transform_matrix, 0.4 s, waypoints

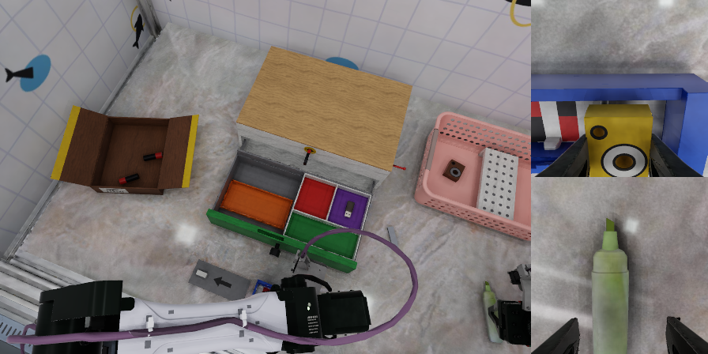R 316 -431 43, 24 2 -97, 29 -96 5, 50. L 174 -43 50, 8 -3 -100, 0 -100 3, 33. Camera 144 0 753, 36 14 -92, 35 -94 0
right matrix: 0.927 0.291 0.237 0.316 0.295 -0.955 0.020 -0.431 0.232 0.052 -0.971 0.043; gripper: 0.050
left matrix: 0.997 -0.001 0.078 0.174 0.001 -1.000 -0.029 -0.043 0.078 0.029 -0.996 0.050; gripper: 0.033

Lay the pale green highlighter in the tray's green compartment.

right matrix: 0.946 0.274 0.170 0.310 0.270 -0.962 0.047 -0.427 0.176 0.001 -0.984 0.019
left matrix: 0.998 -0.001 0.059 0.174 -0.002 -1.000 0.015 -0.042 0.059 -0.015 -0.998 0.030; gripper: 0.022
